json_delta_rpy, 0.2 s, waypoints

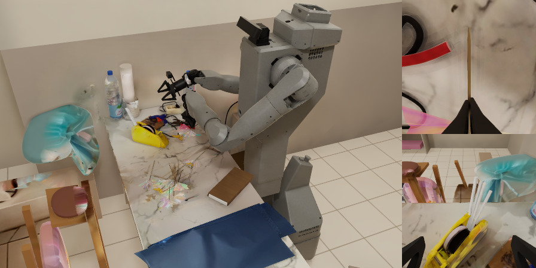R 450 -411 275, 93 -2 -37, -1 -100 0, 89. L 291 -347 69, -12 -8 -99, -55 83 0, 2. Camera 896 1432 1300, -29 -77 -56, -94 35 0

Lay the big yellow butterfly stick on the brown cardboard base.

{"right": {"position": {"x": 0.0, "y": -0.1, "z": 0.0}}, "left": {"position": {"x": -1.0, "y": 27.1, "z": 1.1}, "rotation": {"roll": -0.1, "pitch": -0.1, "yaw": 1.5}, "grip": 0.00}}
